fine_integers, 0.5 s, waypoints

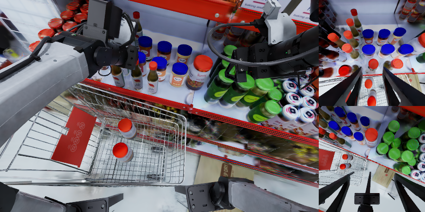R 277 -269 311, 45 2 -89, 2 -100 -1, 98. L 457 23 207, 66 -30 -69, -41 -91 0, 45. Camera 61 -9 583, 45 -11 -88, -12 -99 6
27671,-26897,31068,-30417,-296,-7191,9820,45658,2328,20655,26806,-5734,11513,4527

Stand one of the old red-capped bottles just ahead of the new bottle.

27675,-26890,31078,-30412,-302,-7199,9820,46663,1887,17642,27097,-5679,11105,5226
